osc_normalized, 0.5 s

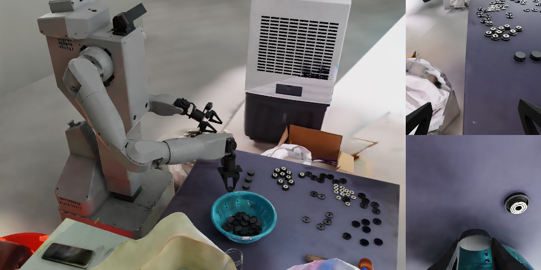R 623 -111 76, 14 -22 -96, 88 48 1, 31. L 442 248 142, 92 -1 -38, -2 -100 -2, 89. Camera 977 -1451 1307, -28 78 -56, 94 34 0

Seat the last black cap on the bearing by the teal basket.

[0.264, 0.018, -0.020, 0.098, 0.064, -0.131, 0.42, 0.000, 0.000, 0.000, 0.000, 0.000, 0.000, -0.98]
